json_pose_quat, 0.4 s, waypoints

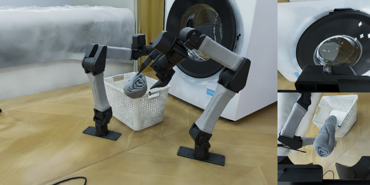R -52 -8 337, 35 71 -61, 15 -69 -71, 74. L 389 5 380, 75 -66 3, -6 -2 100, 0. Camera -857 -304 629, 86 35 -37, 37 -93 -1
{"right": {"position": [-0.052, -0.008, 0.337], "rotation": [0.396, -0.898, 0.001, -0.193], "gripper": 0.074}, "left": {"position": [0.389, 0.005, 0.380], "rotation": [0.644, 0.643, 0.270, 0.314], "gripper": 0.000}}

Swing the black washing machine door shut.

{"right": {"position": [-0.052, -0.008, 0.335], "rotation": [0.390, -0.900, 0.000, -0.197]}, "left": {"position": [0.389, 0.006, 0.380], "rotation": [0.643, 0.643, 0.272, 0.315], "gripper": 0.040}}
